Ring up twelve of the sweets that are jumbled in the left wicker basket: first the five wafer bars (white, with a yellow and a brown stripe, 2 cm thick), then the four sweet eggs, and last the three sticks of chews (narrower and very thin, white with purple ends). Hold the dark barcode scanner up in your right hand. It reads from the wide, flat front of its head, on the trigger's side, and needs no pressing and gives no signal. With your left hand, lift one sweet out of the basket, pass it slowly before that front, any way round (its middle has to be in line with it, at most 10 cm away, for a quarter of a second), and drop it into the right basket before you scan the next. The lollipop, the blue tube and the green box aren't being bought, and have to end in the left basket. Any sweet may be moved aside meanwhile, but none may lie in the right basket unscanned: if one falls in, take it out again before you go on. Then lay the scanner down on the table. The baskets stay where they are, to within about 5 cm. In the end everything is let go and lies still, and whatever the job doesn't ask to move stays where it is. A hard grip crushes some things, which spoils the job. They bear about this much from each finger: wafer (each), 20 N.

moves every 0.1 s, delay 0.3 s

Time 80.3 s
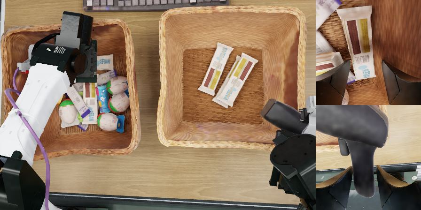C584 R545659230504592539600500490040 L432709287469593519506482598051

L497506499499499500491
L497506499499499500495
L500500500500500500495
L500500500500500500495
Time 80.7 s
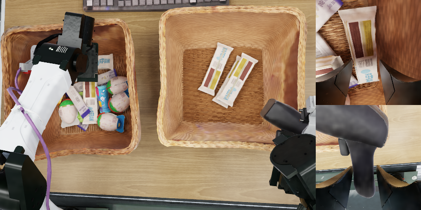C584 R545659230504592539600500490040 L432711286469593517506484599045

L500500500500500500506
hold
hold
hold
